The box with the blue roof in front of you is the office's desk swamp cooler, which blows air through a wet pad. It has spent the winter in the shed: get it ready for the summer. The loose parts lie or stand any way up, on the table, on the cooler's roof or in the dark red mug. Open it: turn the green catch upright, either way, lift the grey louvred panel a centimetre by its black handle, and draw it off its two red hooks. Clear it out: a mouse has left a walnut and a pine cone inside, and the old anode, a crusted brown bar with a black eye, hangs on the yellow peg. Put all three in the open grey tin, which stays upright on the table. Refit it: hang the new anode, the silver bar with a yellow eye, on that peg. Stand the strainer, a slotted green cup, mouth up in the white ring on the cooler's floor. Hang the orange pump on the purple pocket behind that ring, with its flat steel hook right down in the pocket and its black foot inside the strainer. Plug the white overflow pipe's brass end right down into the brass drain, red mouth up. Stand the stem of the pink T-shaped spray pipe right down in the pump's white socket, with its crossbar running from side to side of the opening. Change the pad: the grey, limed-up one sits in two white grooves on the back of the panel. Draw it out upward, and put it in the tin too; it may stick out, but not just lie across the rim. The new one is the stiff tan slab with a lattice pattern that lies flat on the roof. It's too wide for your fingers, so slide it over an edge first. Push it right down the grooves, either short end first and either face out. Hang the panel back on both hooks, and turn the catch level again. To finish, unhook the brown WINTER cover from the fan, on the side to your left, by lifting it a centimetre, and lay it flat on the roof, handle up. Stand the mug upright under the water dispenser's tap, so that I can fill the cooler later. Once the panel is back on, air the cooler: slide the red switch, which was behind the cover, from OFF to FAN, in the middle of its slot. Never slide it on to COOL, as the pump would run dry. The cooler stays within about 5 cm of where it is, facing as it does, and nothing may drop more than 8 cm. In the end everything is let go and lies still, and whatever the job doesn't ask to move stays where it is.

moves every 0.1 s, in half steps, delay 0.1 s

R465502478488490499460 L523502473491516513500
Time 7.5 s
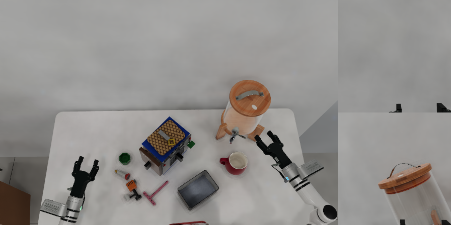C564 R585766361453509588583537541062e590749247 L419772339525487596593474472062e434750238

R433506455478482499460 L546504444485534526500
R405516444470474497472 L554508427482542534500
R395526444462472500492 L556510423480544536500
R392534454460470503500 L556510423480544536500
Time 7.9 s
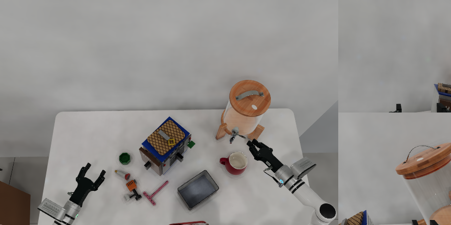C564 R570768352442524578577547544023e590749244 L429773328548503588587486453062e432749233

R393544462458470505500e535486520 L555510421480544536500
R394550472458472507500e531486539 L555508421480546536500
R397552479460474507500 L555508421478546535500
R418542487466482506500 L556510423478544537500
